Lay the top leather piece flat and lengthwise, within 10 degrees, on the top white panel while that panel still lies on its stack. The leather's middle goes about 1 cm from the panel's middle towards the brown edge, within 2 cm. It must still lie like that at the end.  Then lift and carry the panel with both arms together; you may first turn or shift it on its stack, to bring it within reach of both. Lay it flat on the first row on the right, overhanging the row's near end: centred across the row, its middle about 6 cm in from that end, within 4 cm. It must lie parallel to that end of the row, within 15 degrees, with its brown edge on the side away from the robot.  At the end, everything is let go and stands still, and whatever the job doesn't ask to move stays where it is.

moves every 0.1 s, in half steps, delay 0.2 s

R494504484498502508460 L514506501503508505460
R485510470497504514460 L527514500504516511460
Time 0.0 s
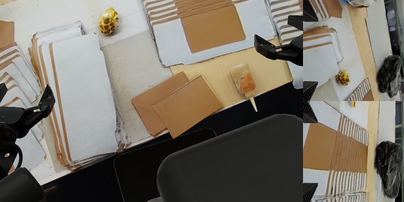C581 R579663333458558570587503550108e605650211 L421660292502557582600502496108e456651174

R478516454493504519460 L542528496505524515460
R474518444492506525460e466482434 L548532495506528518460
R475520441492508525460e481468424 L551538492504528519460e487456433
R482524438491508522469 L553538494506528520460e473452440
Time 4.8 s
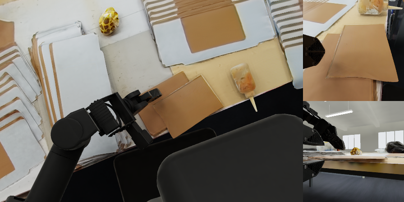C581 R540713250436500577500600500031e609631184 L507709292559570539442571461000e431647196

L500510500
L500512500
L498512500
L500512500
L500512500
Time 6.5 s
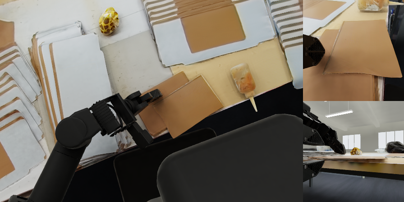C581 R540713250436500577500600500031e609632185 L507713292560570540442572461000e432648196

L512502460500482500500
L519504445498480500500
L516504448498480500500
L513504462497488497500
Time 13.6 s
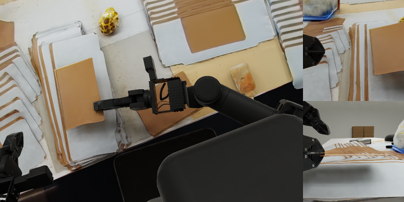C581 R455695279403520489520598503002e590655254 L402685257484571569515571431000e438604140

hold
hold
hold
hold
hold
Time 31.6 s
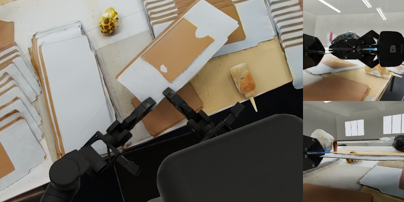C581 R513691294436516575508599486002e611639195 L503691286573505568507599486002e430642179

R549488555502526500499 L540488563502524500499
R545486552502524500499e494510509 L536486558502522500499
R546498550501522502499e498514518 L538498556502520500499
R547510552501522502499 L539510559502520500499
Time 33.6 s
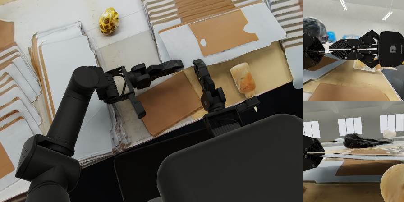C581 R537699318471516594499598483002e606647204 L525699315594507533498598482002e444647236

R503496503 L497496503
R503496503 L497496503
R503496503 L498496501
R503496503 L500496502
R503498503 L500496502
R503498503
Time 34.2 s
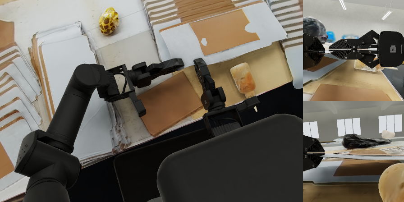C581 R537699318472516595499599483002e607647206 L526699315594508533498598483002e444646238

R503498503
R503500503
R503500503
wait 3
R502506500 L500506500
R502512499 L500512498
R502516499 L500516498
R502516499 L500516498
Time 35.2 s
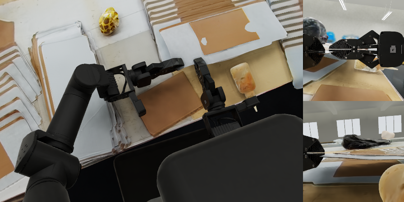C581 R537700318472515595499599484002e606648206 L526699315594507533499599483002e444646238

R502522500487500495514e512502517 L500522500500504516514
R501528502476500490514e518502521 L502528500500504535514
R497522503474498488517 L500522500501504539517
R487512503478496491510 L503524495501504537510
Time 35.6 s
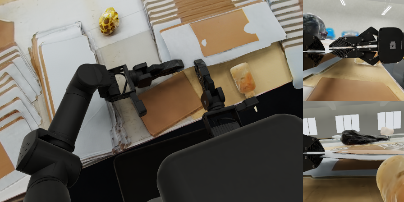C581 R539704318474523594502597477008e607648208 L526703316594515532490598483008e444646238

R489510504478496491508 L505528495501506537508
R488508505478494491505 L505528495501506539500
R493500488489496495500 L486516490501504523500
R499490471 L469504482
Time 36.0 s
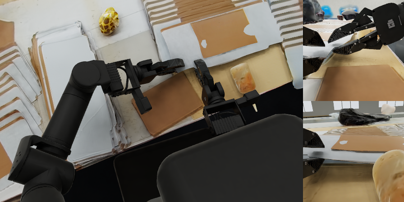C581 R539710318476543587511590458022e609648210 L526708316587541529463591484022e440647234

R502496449 L450510478
R505492444 L450506476
R504460448 L454472479
R502428455 L460442480
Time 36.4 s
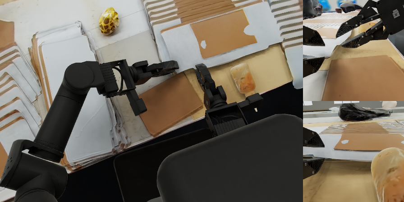C581 R541709311476546586512589456023e612645208 L518707313585545529458589485024e435645230

R501406461 L463420483
R499402461 L465416481
R496438474e512474468 L480452489
R493478488e499488477 L493494494e485490494
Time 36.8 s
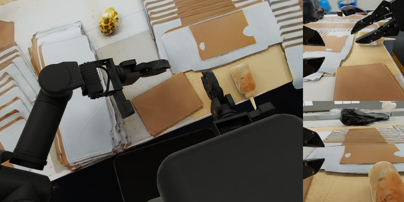C581 R543693304477546586513589456023e617640202 L511691311585545529458589485024e428642225

R497496497 L500512492e492494498
R496494501 L497510495
R494494501 L499508498
R494494501 L499508498
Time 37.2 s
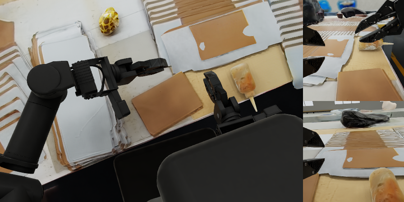C581 R543691302476546585513589456023e618638199 L510689310585545529458589485024e425641224

R496494501 L499508498
R498496501 L498506500
hold
hold
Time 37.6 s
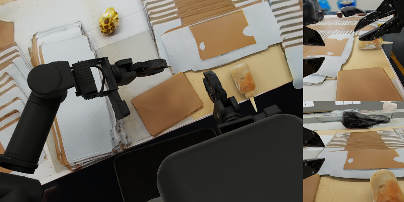C581 R543690302475546586512589456023e618638199 L510690310584546529457589485024e425641224

hold
hold
hold
hold
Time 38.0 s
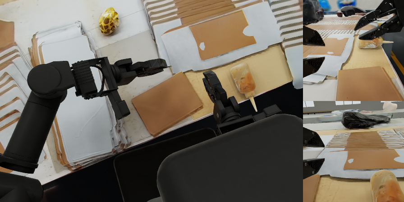C581 R543690302475546586512589456023e618638199 L510690310584546529457589485024e425641224

hold
hold
hold
hold
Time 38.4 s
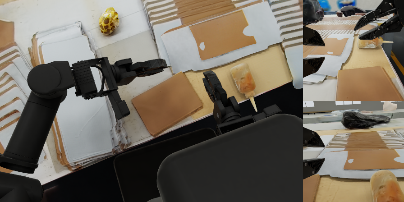C581 R543690302475545586512589456023e618638199 L510690310584546529457589485024e425641224

hold
hold
hold
hold
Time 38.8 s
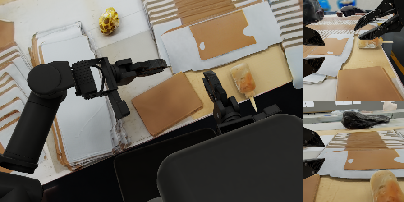C581 R543690302475545586512589456023e618638199 L510690310584546529457589485024e425641224

done
